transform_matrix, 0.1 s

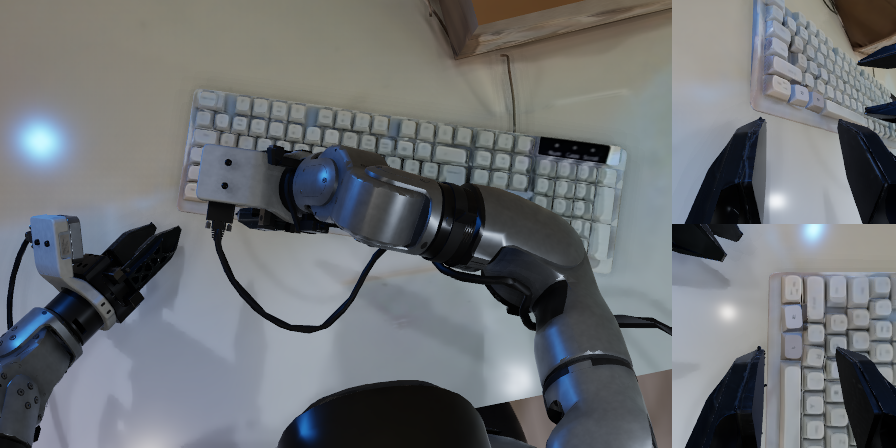R 296 78 71, 24 51 -83, 95 -30 9, 39. L 275 171 50, 60 -70 -39, -29 -64 71, 40. Camera 107 27 953, 16 -3 -99, -18 -98 0
right matrix: 0.208 0.949 0.237 0.296 0.805 -0.303 0.509 0.078 0.555 0.085 -0.827 0.071; gripper: 0.039
left matrix: 0.746 -0.286 0.602 0.275 0.316 -0.644 -0.697 0.171 0.587 0.710 -0.390 0.050; gripper: 0.040

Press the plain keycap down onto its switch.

right gripper: 0.040
left matrix: 0.742 -0.291 0.604 0.276 0.319 -0.639 -0.700 0.171 0.590 0.712 -0.381 0.053
